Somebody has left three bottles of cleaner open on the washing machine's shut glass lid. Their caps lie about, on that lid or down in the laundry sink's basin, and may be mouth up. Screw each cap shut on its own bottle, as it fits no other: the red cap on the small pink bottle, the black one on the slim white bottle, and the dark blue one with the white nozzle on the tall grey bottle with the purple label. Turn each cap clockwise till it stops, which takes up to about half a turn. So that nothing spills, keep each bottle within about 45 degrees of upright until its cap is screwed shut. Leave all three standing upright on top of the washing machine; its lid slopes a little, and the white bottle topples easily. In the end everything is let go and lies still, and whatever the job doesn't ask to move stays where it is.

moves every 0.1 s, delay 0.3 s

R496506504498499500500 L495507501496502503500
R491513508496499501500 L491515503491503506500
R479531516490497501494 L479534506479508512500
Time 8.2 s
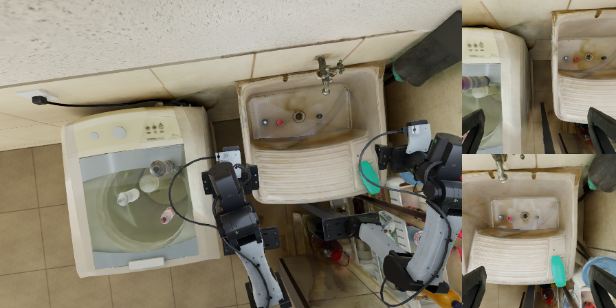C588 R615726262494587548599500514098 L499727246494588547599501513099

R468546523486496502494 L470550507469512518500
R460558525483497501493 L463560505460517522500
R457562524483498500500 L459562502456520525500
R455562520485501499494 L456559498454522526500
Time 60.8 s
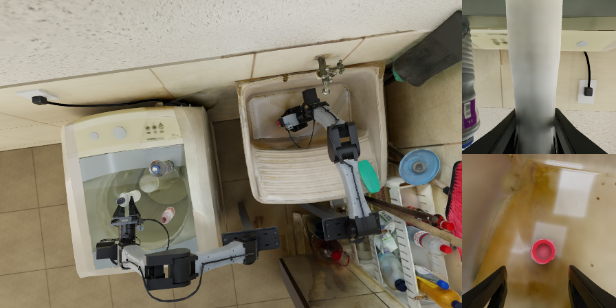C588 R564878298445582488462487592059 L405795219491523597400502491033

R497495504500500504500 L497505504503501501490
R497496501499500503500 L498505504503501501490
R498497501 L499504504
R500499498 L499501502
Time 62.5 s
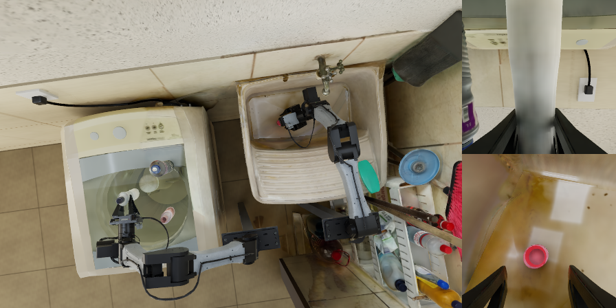C588 R562876299441580488461485591059 L404796220492520598400501491054

L500501498499500500513
L500502498499500500505
L500502498
L500503498
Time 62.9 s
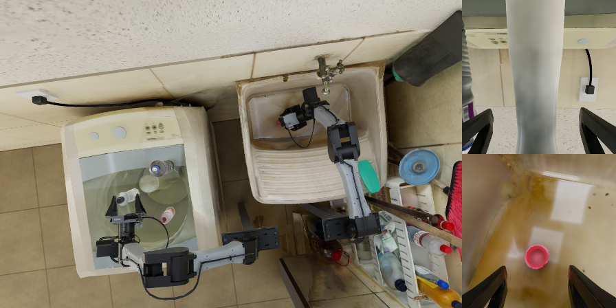C588 R563877299441580488461485591059 L405796221492520598400501492087

L500502498
R498504501 L499500495
R497508501 L499498491
R493515500 L500495481
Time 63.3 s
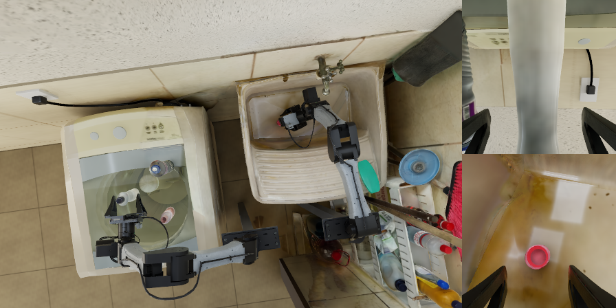C588 R563877299441580488461485591059 L405796221493520598400501493087

R490521499 L502492470
R489521498 L505489462
R487517497 L510488461500499497500
R488510499 L514490472501500495500
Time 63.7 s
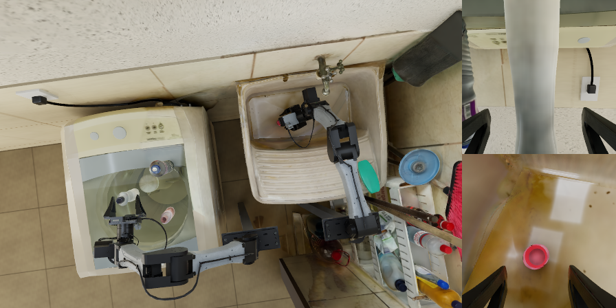C588 R562880299441580488461484591059 L403795217493520598400498493087

R490505502 L516493483501501495500
R493502504 L514497494501502495500
R495501503 L511498498501501495500
R495502501 L508499500500501496500
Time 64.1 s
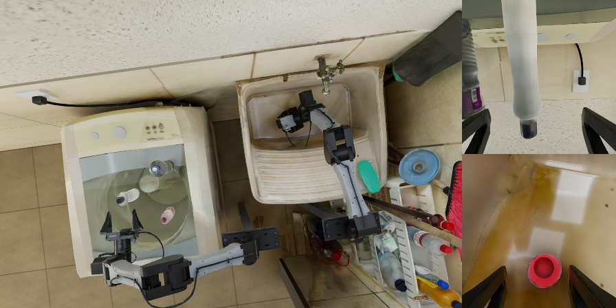C588 R560884298441580488461485591059 L403791206490520597400497491087

R495502500 L506499500500501497500
R496502500 L505500500500500497500
R496502500 L504500500500500497500
R497502500 L503501500
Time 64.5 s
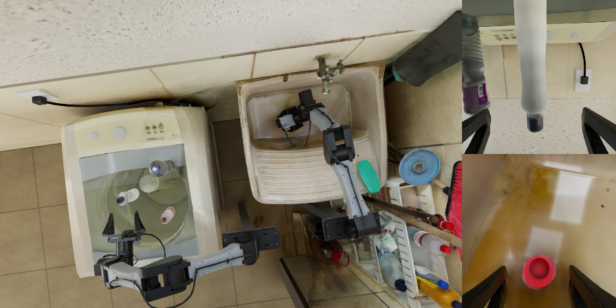C588 R560884298441580488461485591059 L405791206492520598400498492087

L503501500
L503501500
L502501499
hold
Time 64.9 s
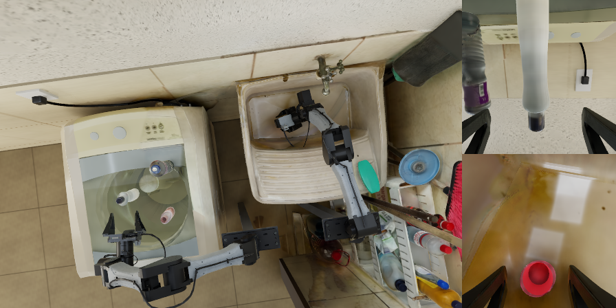C588 R559884298441580488461485591059 L405791206492520598400499492087

hold
hold
hold
R500500501501500500460
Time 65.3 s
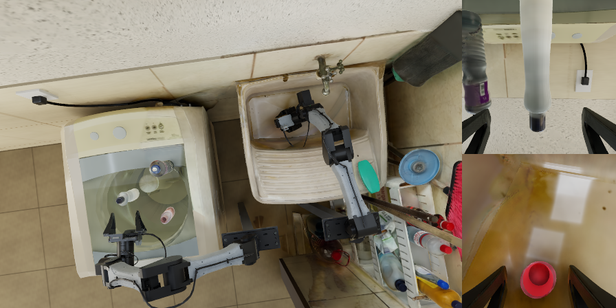C588 R559884298441580488462485591059 L406791206493520598400501492087

R500499501501500500460
R500499500500500500460
R501499499500500500474
R501499499500500500474
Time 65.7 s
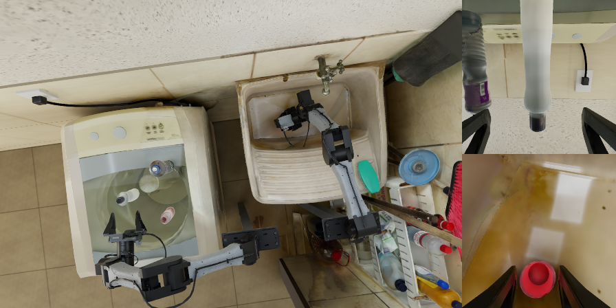C588 R559885299441580489462485591027 L406791206493520598400501492087

R501500499500500500474
R501494499 L505498498495500499491
R501488498 L509497497490500498491
R505470500498504498490 L525487496480498492488
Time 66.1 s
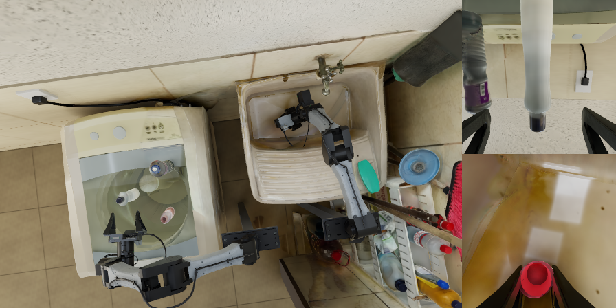C588 R559885298441580489462484591027 L406791206493520598400501492087

R507451508499507498490 L533471496472497491492
R511426523499516498490 L545459502471497486491
R514409538500524498490 L550460509474497482495
R516404535496534499490 L560472518480499476493
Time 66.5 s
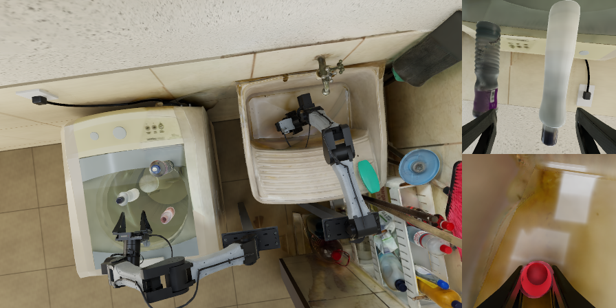C588 R561883290443580482463494593027 L417793205497534594402515491072

R516409524491542501490 L569483524484501470495
R508423505483546505490 L574485524488503468495
R499435494479548509490 L577481523490504468500
R487444489475548514490 L579478523492507469500
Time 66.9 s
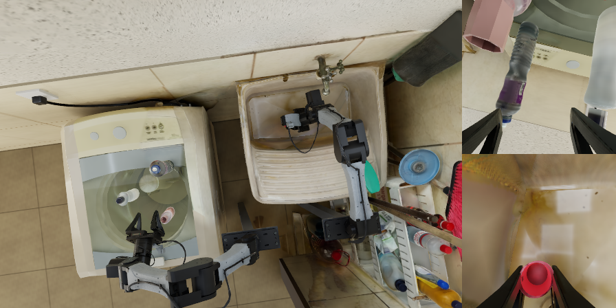C588 R566857294443582493489501599027 L434781209506553585406532486063

R478446487474547518490 L581477523494509469500
R467447488472544521490 L583479524496512469500
R460446488472541524490 L584481523498514469500
R455446488470537525490 L581487524502517472500
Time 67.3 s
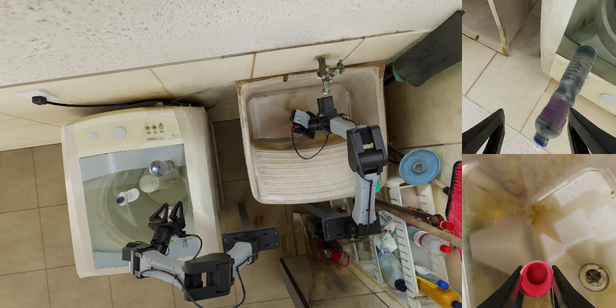C588 R567843285438579499535529589027 L458777218529553580420559490061

R454447486468534525490 L576491525507519475500
R452447486466530524490 L564502525513518482500
R450447483465527523490 L553513524517517487500
R449446481464523522490 L540523520519513494500
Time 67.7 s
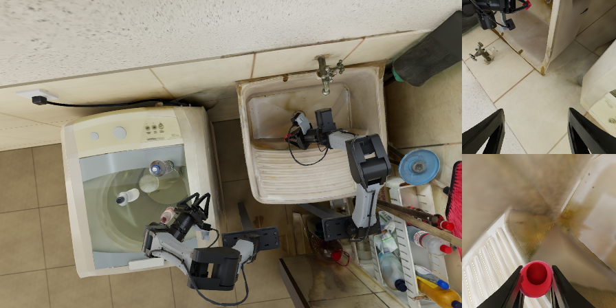C588 R555832272426567500559565549027 L487775226561539569442581505061

R448446479464521520490 L531528518521509501500
R449446479464518518490 L522528515521506507500
R449446478465515516490 L517528513521504509500
R452447480467513514490 L513525511519503510500
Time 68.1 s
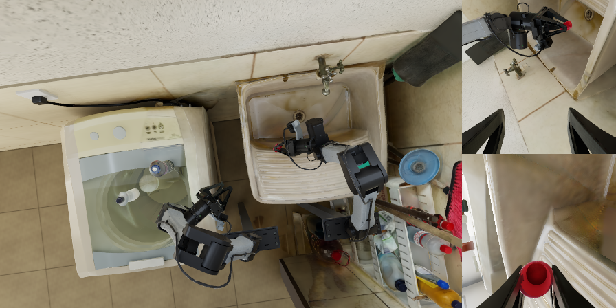C588 R544824262418557495556582509027 L500782231575522562455586524061

R454449480469511512490 L512523509517502509500
R458451482473509510490 L510517507514501508500
R461453483476508509490 L508513506511501506500
R466456486480507508490 L504507505508500504500
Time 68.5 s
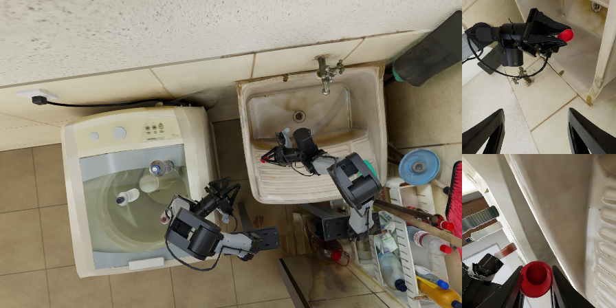C588 R530814251413548487549582470027 L506791233577517562451578539061

R471460488484506508490 L503504504505500502500
R475463492488505507490 L502501503503500501500
R478466494491505506490 L502500503
R481469498495504506490 L502499503
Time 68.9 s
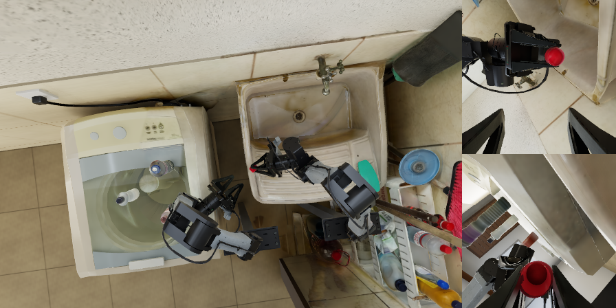C588 R520807243411541480545571446027 L507794234576516562447572546061

R485471501498503506490 L502499502
R489476505502503506490 L502499502
R492478508504502506490
R493478508506501506490
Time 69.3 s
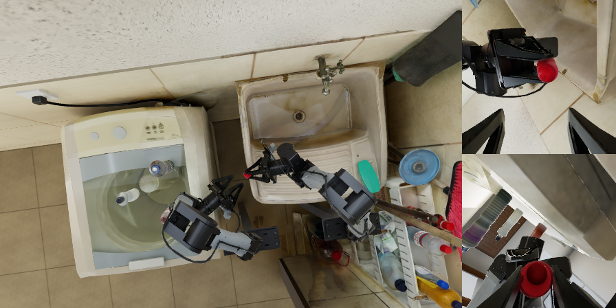C588 R516803238410539478543563436027 L507794235576516562447571547061

R493479508507501506490
R493479508507501506490
R493479508507501506490
R494481506507500506490
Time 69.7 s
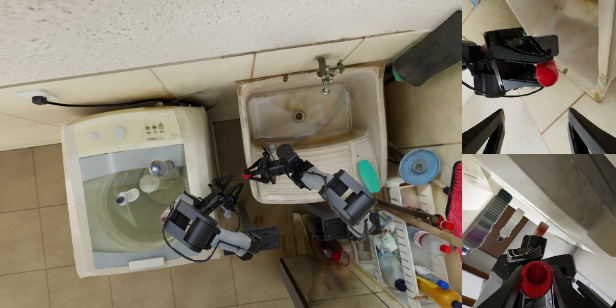C588 R515803238410538478543561433027 L508794235576515563447570547061

R496488504505500504490
R498495502503500502490
hold
hold
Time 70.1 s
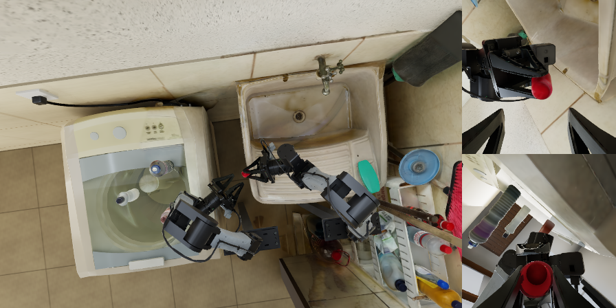C588 R514797240408535481539567437027 L508794235576515563447570547061

hold
hold
L502501502
L504503504
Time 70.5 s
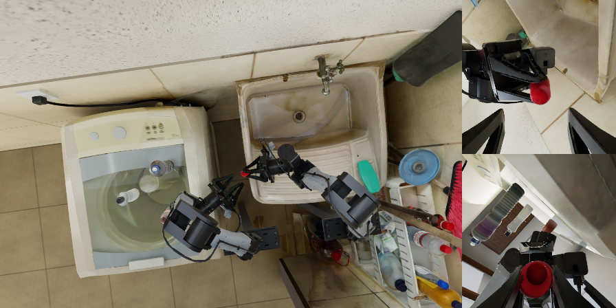C588 R513797241408535481538568437027 L508794235576515563447570547061

L509505509
L512508514
L513508516
L509506517501497502500
L504503516502496503500
L500500516504496504500
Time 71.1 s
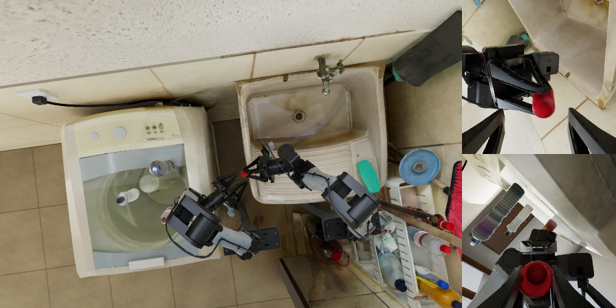C588 R513797241408535481538568437027 L513796237579515560451573547061

L496499515504497504500
L495499513504497503500
L494497510504497503500
L494496508504498503500
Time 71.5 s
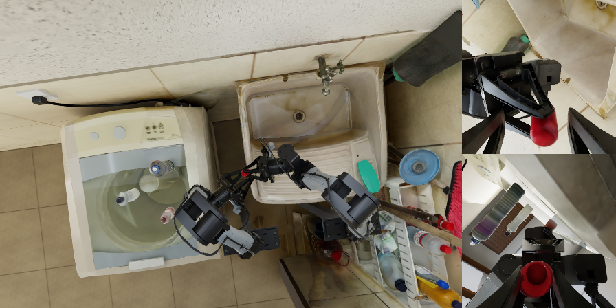C588 R513797241408535481538568438027 L517797240578516560450574545061

L494495507505498503500
L494495506505499503500
L494495506505499504500
L494496506504499504500
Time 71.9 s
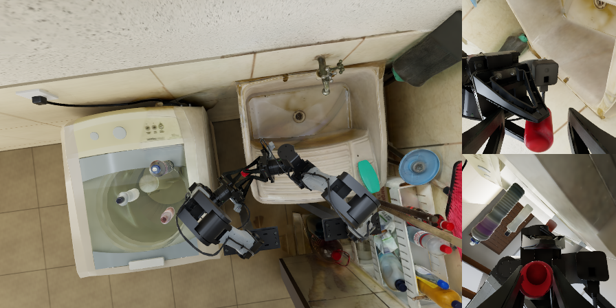C588 R513797241408535481538568438027 L517798241578516561450574544061

L495496505504499503500
L497498503
hold
hold
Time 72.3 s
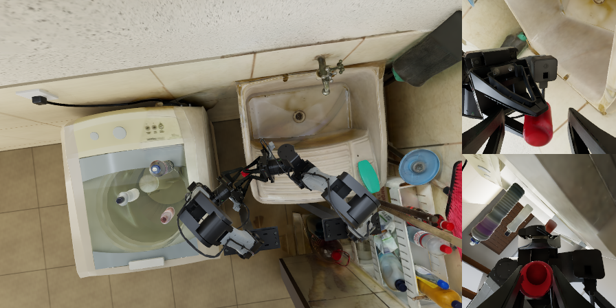C588 R513797241408535481538568438027 L516797242577516562447571547061

hold
L500501500500500500460
L500501499499500500460
L500501499499500500460
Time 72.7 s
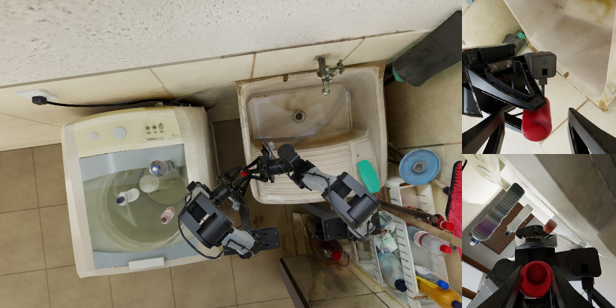C588 R513797241408535481538568438027 L515796242576515563447571547061

L501501499499500499473
L501501499499500499474
L501501499499500499474
hold
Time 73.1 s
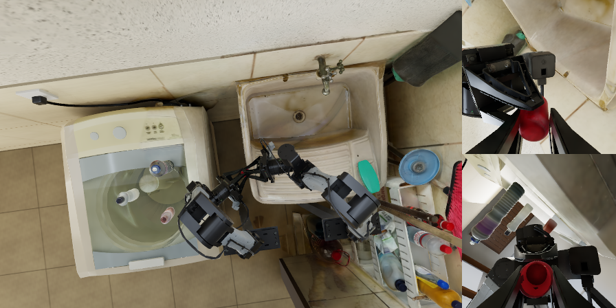C588 R513797240408534481538568438027 L515797242576516563447570547028

hold
hold
hold
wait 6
R499500500500500500524
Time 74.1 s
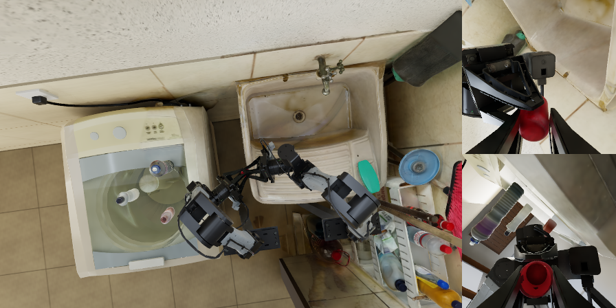C588 R514797240408535481539568437027 L515797242576516563447571547027

R499500500500500500524
R500500500500500500521
hold
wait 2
R506497502
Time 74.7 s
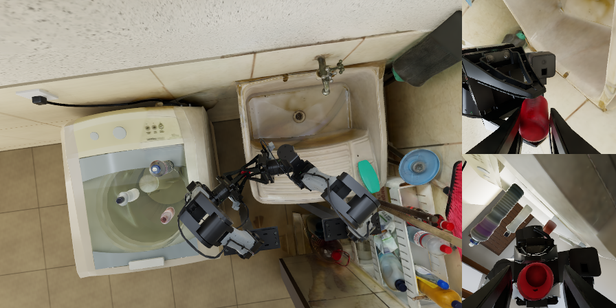C588 R513798240408535481539568437049 L515797242576516563447571547027

R511495503
R522492509506497504519 L494495500500501507490
R531486516513495507519 L487490500500503514490
R524483527527491513524 L470479498498502530490
R513482532539487518515 L455471496496501543490
R491484531548483520519 L439466490492494551490
R475489532554481521512 L432468485487488552490
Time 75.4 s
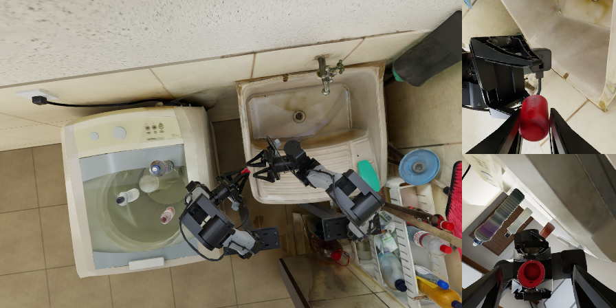C588 R522797246407534484537573443074 L514794242576522561442566548027

R459494524556480520510 L429471475484480548490
R450496518557480520500 L426471470483475545490
R438498504558480520500 L424470464483471540490
R433501495558481520500 L422468460484469537490
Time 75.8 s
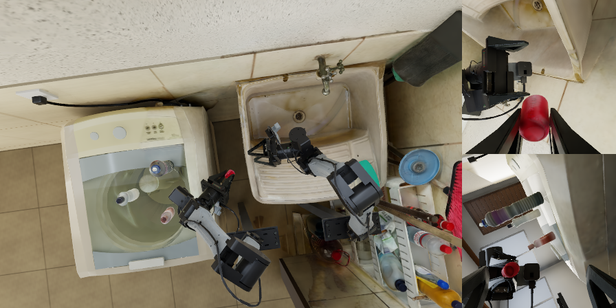C588 R517796258404525484527595486094 L496781239549558566413530539027

R431505482556483520500 L421472456483469531490
R431508475554485521500 L421476452482470526490
R435511466551488521500 L424486452480475519490
R438512461549490522500 L427495453478480513490
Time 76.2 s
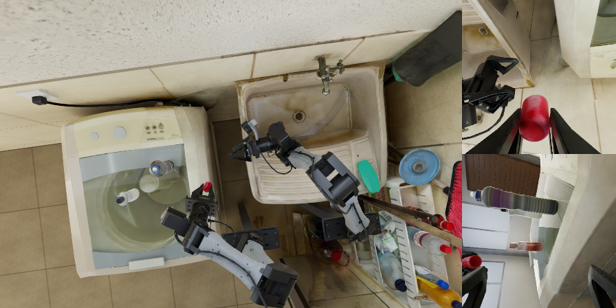C588 R496797257405517474505591541096 L476772227507577563400503508027

R446513455545492521500 L435507457476487505490
R451512453542493521500 L442513460474492501490
R460511454538494520500 L451514465473498500490
R465510456534495519500 L459512468473502500490
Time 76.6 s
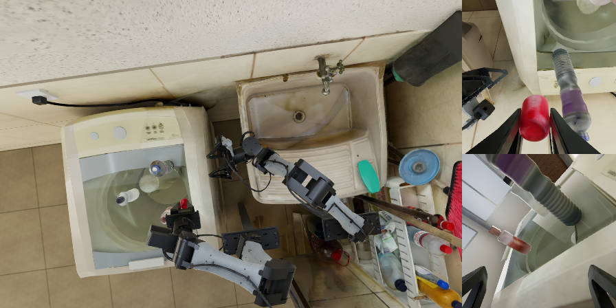C588 R475803242407512465480563575096 L457772214491588546401498485027

R473509460529497518500 L466508471475504500490
R478509463526498516500 L472505474476506501490
R483508468522499514500 L477501478480506502490
R486507473519499513500 L481499482483506503490
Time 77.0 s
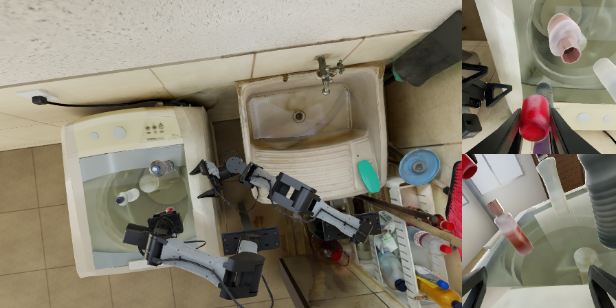C588 R464807224410509458463531587096 L447780206501597524401504484027

R489506477516500512500 L484496487488505505490
R491506480514500511500 L486494491491504506490
R493505485511500509500 L486493493494503507490
R494503489508500507500 L485492495495503507490
